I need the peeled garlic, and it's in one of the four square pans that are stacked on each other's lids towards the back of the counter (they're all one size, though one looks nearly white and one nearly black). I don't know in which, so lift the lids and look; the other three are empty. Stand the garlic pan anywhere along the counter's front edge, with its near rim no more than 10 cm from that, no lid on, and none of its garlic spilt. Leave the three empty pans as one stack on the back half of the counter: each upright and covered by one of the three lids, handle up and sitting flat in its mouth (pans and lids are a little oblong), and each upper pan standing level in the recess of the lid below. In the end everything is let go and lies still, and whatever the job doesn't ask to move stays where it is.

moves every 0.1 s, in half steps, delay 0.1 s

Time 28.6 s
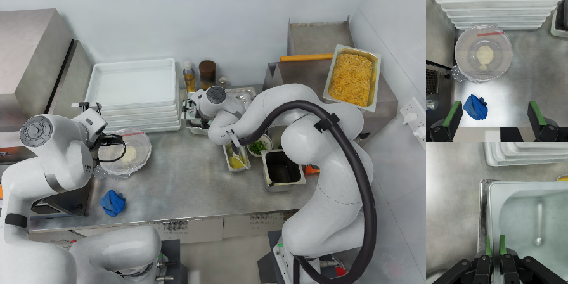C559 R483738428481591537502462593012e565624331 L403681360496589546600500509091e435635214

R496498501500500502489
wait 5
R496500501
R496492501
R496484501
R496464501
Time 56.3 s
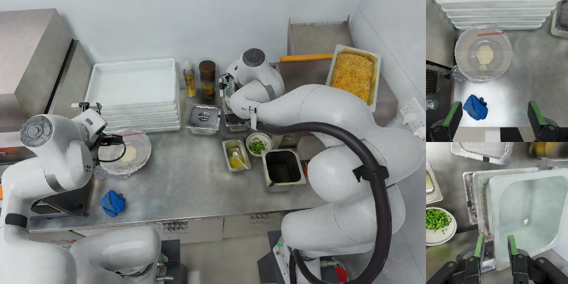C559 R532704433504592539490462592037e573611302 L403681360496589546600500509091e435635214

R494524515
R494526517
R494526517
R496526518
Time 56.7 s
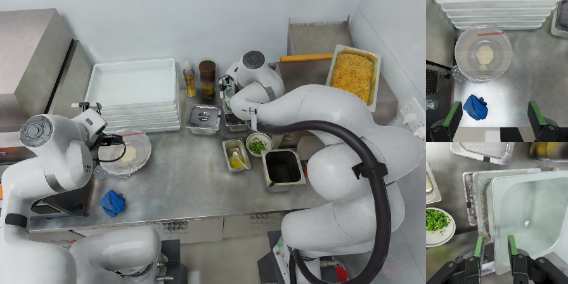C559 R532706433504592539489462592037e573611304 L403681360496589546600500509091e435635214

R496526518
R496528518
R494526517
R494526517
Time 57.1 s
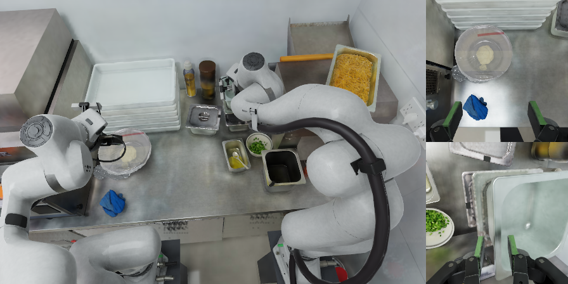C559 R532708434504592539488462592037e574611306 L403681360496589546600500509091e435635214

R494526517
R495526520
R495526520
R495526520
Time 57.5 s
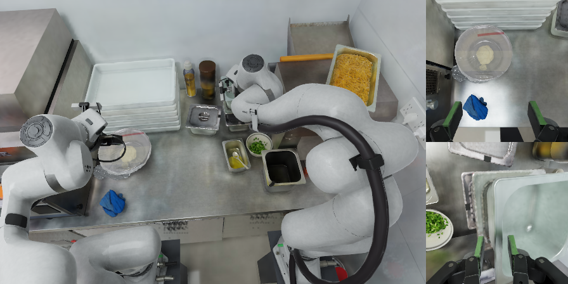C559 R532711435504592539488462592037e574612307 L403681360496589546600500509091e435635214

R495526520
R495528522
R495524520
R495520520
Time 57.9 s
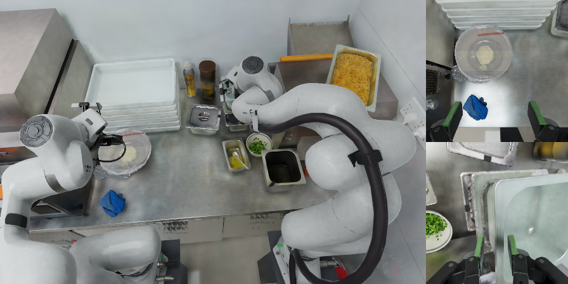C559 R532713436504592539488462592037e574612309 L403681360496589546600500509091e435635214

R494514517
R494510515
R494508515
R494508515
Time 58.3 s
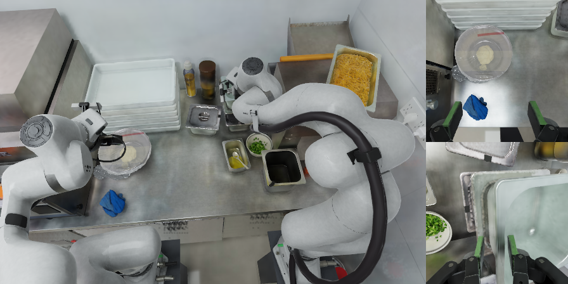C559 R532714436503592539488462592037e574613310 L403681360496589546600500509091e435635214

R494508515
R494506511
R493504507
R494502503
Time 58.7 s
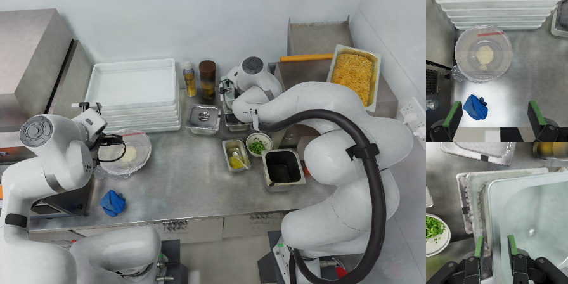C559 R532716438503592538490462592037e574613312 L403681360496589546600500509091e435635214

R496498499
hold
R503498496
R503498496
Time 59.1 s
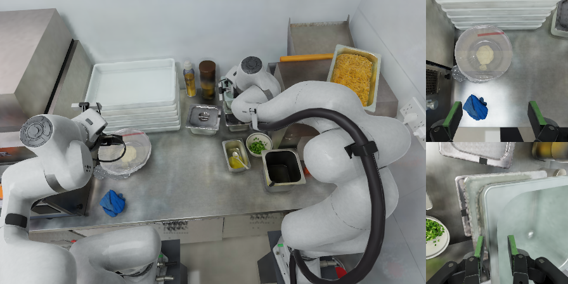C559 R531716438503592539491462592037e574613313 L403681360496589546600500509091e435635214

R503498496
R503498496
R503498496
R503498496
R503498496
R503498496
R503498496
R503498496
R503498496
R503498496
R503498496
R503500496
R503500496
R503502496
R503502494
R503502496498500498464
R503500496498500498464
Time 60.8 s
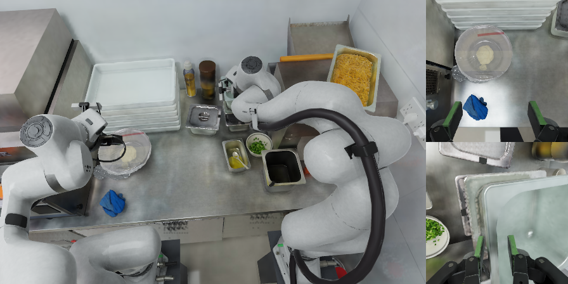C559 R531715438503592539490462592035e574613313 L403681360496589546600500509091e435635214

R500500498500500500468
R500500500500500500478
R498500500500500500487
R498500502500500500489
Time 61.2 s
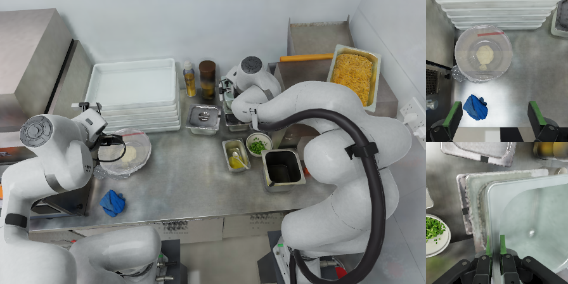C559 R531716438504592538490462592012e574613312 L403681360496589546600500509091e435635214

R498500502500500500489
R498500502500500500489
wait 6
R498492502
R498482502
R494464501
R488446500
R446438497502504502490
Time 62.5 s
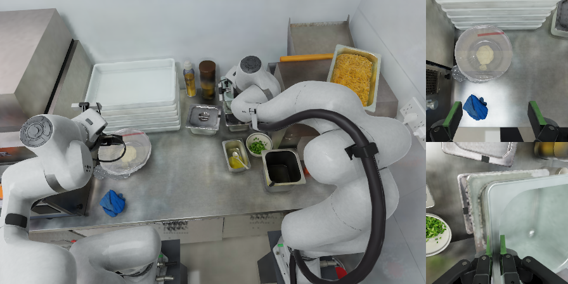C559 R531715437505593537490463592012e574613312 L403681360496589546600500509091e435635214

R406434495503508504490
R358440489503512504490
R332448489503514504490
R319458494503514504490
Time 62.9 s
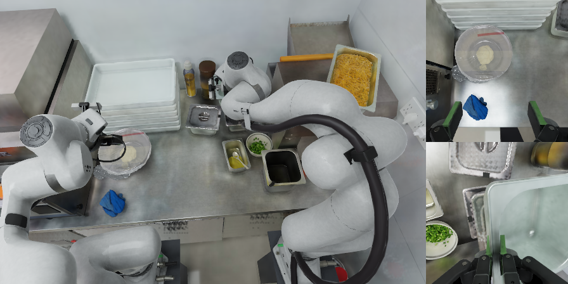C559 R519708434506593537493463593012e571613311 L403681360496589546600500509091e435635214

R318468504503516504490
R319480514501516504490
R318486520501516504490
R369544527501518506490
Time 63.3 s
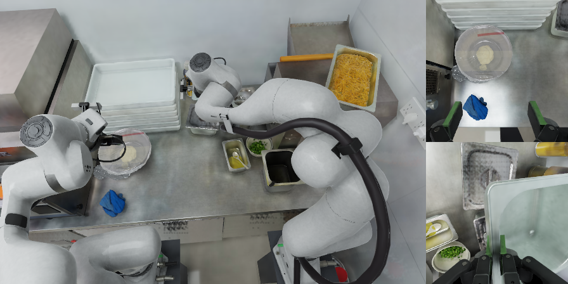C559 R492704428510592538499462593012e565616317 L403681360496589546600500509091e435635214

R419598531501518506490
R474628531499516504490
R502634529499514504490
R502598527503510506490
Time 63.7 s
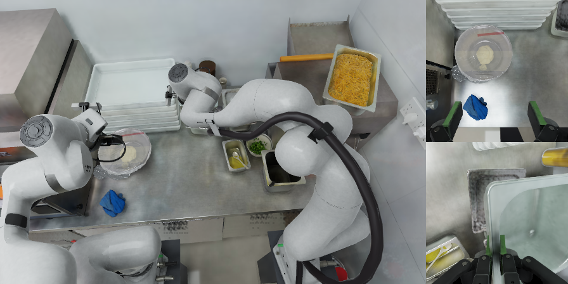C559 R481717428513592536507463593012e558623326 L403681360496589546600500509091e435635214

R499564520505506507490
R492526515505502507490
R488500513507500507490
R486490512507498507490
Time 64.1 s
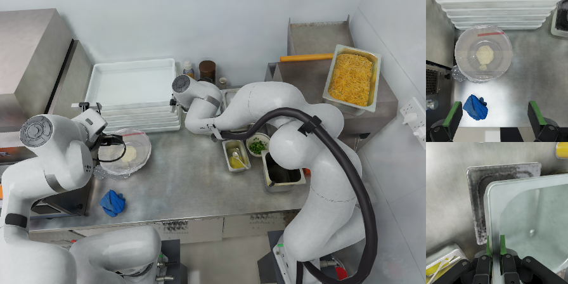C559 R483730429515593534511464593012e557627331 L403681360496589546600500509091e435635214

R488488515507498507490
R490488513505498507490
R492488513505498507490
R496490512503498504490
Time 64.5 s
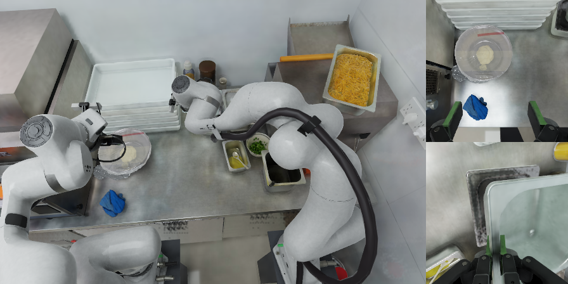C559 R481730429514592535512463592012e556627331 L403681360496589546600500509091e435635214

R499492508
R502494502
R500494500
R502496498
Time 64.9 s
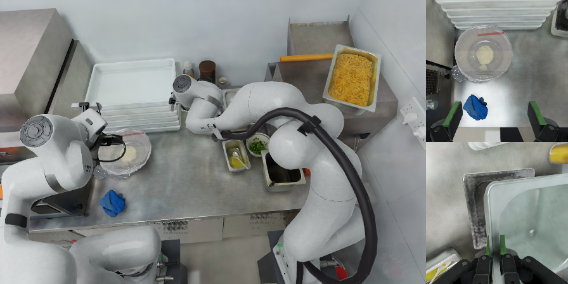C559 R481729431512592537512462592012e556627331 L403681360496589546600500509091e435635214

R502498498
hold
hold
hold
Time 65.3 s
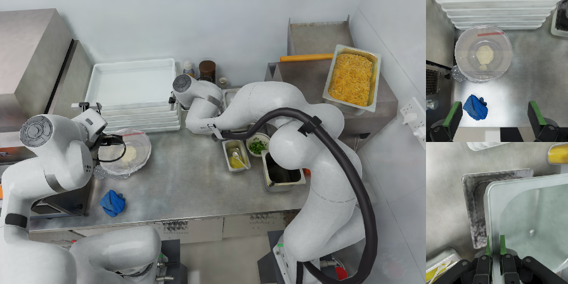C559 R481728431512592537512462592012e557627331 L403681360496589546600500509091e435635214

R509516493500490500490
R513528490500482500490
R515530490498478500490
R515532492498484500490
R510526497500490500490
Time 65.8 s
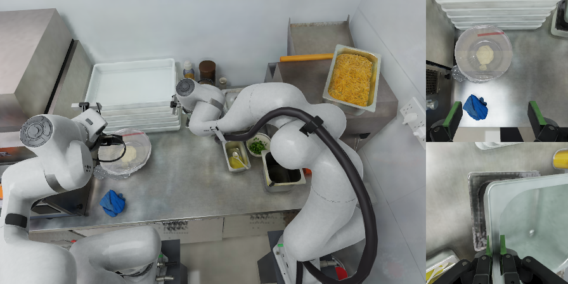C559 R482732429509592537506462592012e557626331 L403681360496589546600500509091e435635214

R506518499
R502514500
R500514502
R497514504
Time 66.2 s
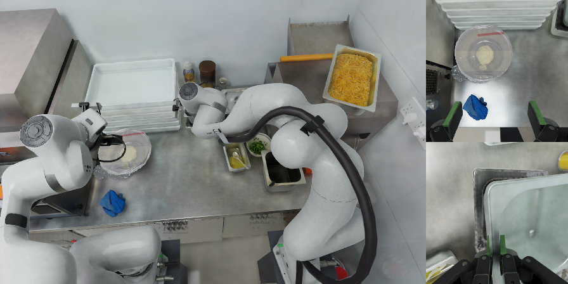C559 R483735428509592538503462592012e558626331 L403681360496589546600500509091e435635214

R497516504
R495518505
R495520505
R493518505
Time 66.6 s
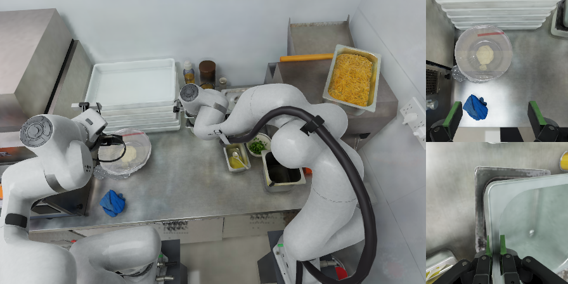C559 R484737428509592538502462592012e558626331 L403681360496589546600500509091e435635214

R491516507
R491514507
R489512507
R489512507
R489512507
R491510507
